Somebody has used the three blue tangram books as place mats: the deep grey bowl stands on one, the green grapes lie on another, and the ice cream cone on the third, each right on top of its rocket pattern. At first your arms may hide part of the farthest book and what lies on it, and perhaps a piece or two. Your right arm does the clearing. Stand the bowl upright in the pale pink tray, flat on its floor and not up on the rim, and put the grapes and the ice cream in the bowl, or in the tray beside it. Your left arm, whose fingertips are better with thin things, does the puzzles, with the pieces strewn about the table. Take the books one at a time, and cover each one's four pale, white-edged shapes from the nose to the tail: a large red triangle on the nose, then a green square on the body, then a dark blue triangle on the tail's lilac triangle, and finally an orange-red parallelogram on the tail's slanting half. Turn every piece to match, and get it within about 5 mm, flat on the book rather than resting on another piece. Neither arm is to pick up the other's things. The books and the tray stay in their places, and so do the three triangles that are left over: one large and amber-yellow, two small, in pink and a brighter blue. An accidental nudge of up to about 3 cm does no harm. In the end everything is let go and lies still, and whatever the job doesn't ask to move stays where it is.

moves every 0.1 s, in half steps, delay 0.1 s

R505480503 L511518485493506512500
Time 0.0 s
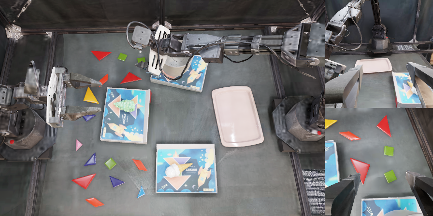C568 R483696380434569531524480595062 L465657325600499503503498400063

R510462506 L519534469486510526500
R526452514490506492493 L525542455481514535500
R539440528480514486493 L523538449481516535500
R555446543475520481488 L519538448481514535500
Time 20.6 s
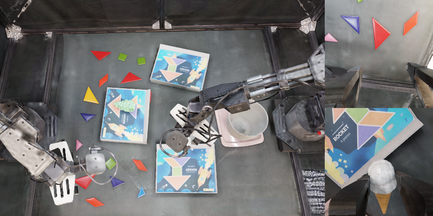C568 R523712313486597483423500564028 L438701280499600501523501403063

R532488568498474500490
R534490568498472500490
R531490565498474499490
R539490563498472499490
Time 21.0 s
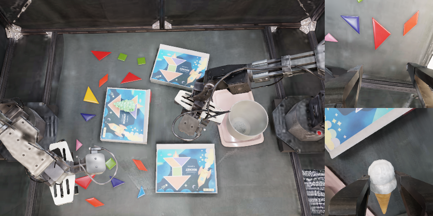C568 R529712327491597480411501546028 L438701280499600501523501403063

R547490561496470501490
R548492557496472501490
R556492548496474501490
R567494540496470499490
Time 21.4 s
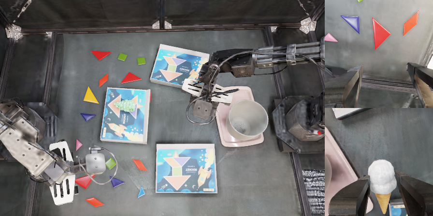C568 R538711338495597477404501529028 L438701280499600501523501403063

R567492532496472499490
R570494529494472499490
R578496525494470501490
R575498522494472501490
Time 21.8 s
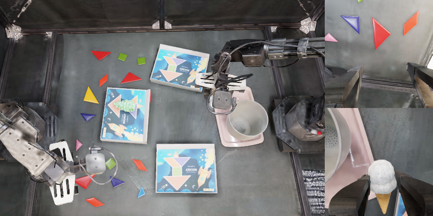C568 R550711344499597474400501509028 L438701280499600501523501403063

R567522515494470499490
R556542512494470499490
R543544508494474499490
R528546504495486497490
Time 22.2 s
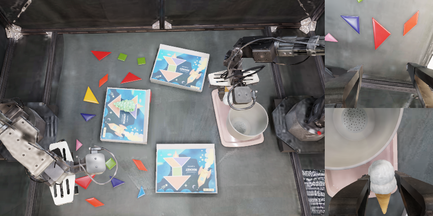C568 R559715347502596472400499490028 L438701280499600501523501403063

R514544499495494497490
R507540496
R506532492
R506528490
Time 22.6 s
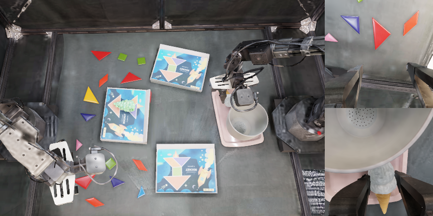C568 R561722347503596471401499488028 L438701280499600501523501403063

R507524488
R505522486
R505520486
R507520484
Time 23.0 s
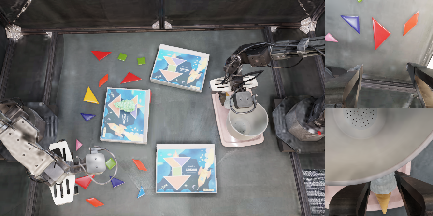C568 R561725346503596471401499489028 L438701280499600501523501403063

R507518484
R506512488
R506508488
R506506488
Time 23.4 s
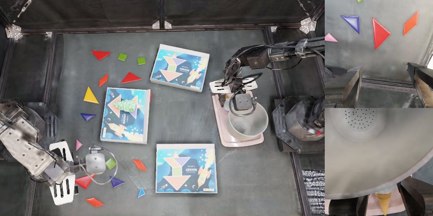C568 R561726346502596472401499489028 L438701280499600501523501403063

R506506488
R504506489
R504504493
R505502495
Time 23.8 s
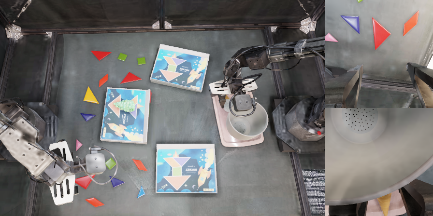C568 R561727345503596471401500488028 L438701280499600501523501403063

hold
hold
hold
hold
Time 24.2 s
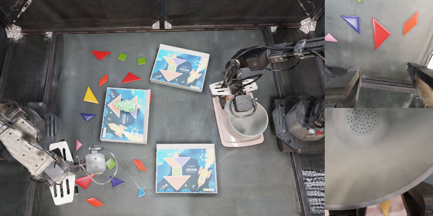C568 R562727344504595470401500488028 L438701280499600501523501403063

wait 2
R499500502500500500517
R499500502500500500517
R500500502500500500512
hold
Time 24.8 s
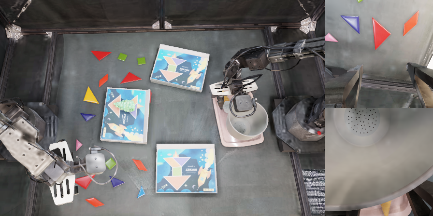C568 R562727344504595470401501488042 L438701280499600501523501403063

hold
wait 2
R497468513
R495438524
R493410524504516499500
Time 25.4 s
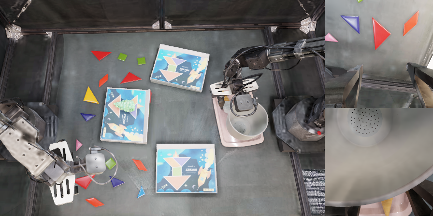C568 R562724345506595469401502486043 L438701280499600501523501403063

R492400518510532498500
R492394510512540497506
R491392506510540498506
R480394503510540498506
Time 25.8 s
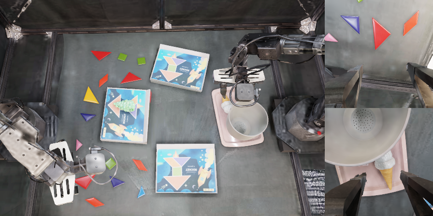C568 R562707347503596473401506510048 L438701280499600501523501403063

R470398503510540498500
R445424501508538500500
R426450499506536501500
R432472497507526503500
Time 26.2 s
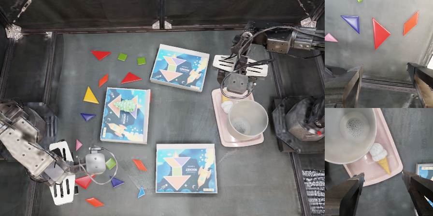C568 R555694347500597477406508535051 L438701280499600501523501403063

R427484496506524501506
R418490499506530501506
R426492499505526503500
R424492499505526503500
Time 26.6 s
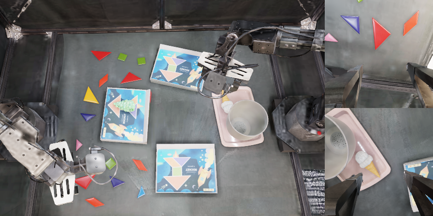C568 R544694346498598480414509550056 L438701280499600501523501403063

R416490499505530503500
R426490499505526503500
R423488495505526505506
R415488497505530505506
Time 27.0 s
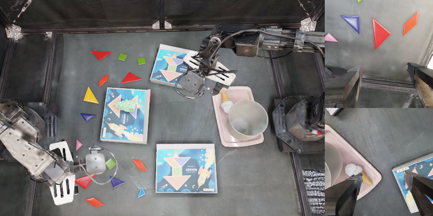C568 R534694346497598482422509562057 L438701280499600501523501403063

R424488499503524505500
R421488496503526505500
R415486497505532505500
R425484497503526505500
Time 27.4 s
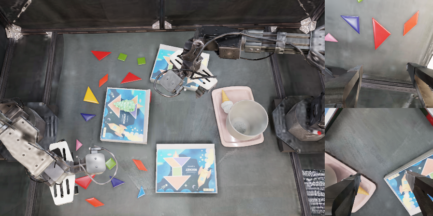C568 R522695346495599485435508576061 L438701280499600501523501403063

R423482495504524507500
R417484497504530507500
R425482495504526507500
R422480493504526507500
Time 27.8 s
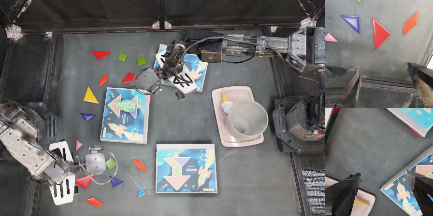C568 R510695345493599488449507586061 L438701280499600501523501403063

R415480495504530507500
R427478494504526507500
R425478495502526510500
R414476493502530510500
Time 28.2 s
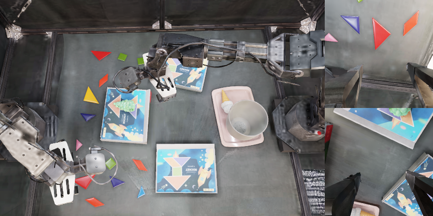C568 R497696345491599492467505594061 L438701280499600501523501403063

R425476495502526510500
R425476495503526512500
R417476495504530516500
R427474494504526516500
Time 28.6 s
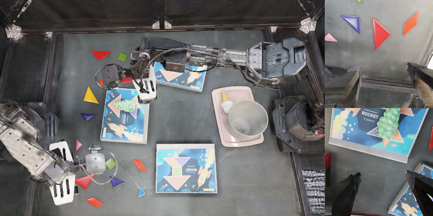C568 R485697344488599495485503599061 L438701280499600501523501403063

R433492493502528518500
R435506495501530522500
R446504496501526520500
R462506496501522514500
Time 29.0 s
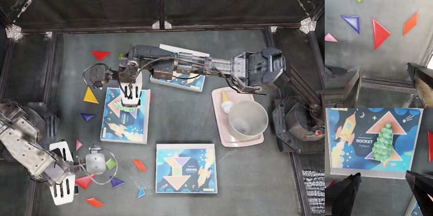C568 R476703344482598497502503600061 L438701280499600501523501403063

R477510497501522506500
R483508498501520504500
R485504497501518504500
R485490497502512508500
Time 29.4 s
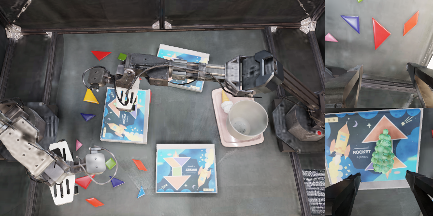C568 R475709344484599499513503599061 L438701280499600501523501403063

R485486497502506508500
R487484497502502508500
R489492496501502506500
R489490496502502508500
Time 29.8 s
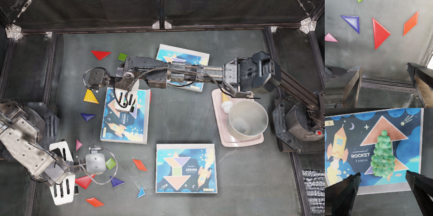C568 R474712344484599500516502599061 L438701280499600501523501403063

R491492496502500508500
R490490494501500506500
R490482494501500506500
R490478494501500506500
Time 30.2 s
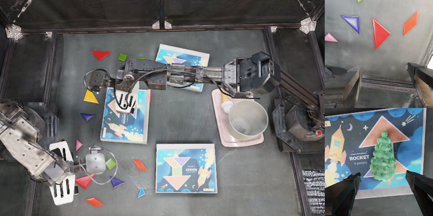C568 R474715344485599500517502599061 L438701280499600501523501403063

R489474496500500508500
R489472496500500508500
R489472498502500508500
R489472498502500508500
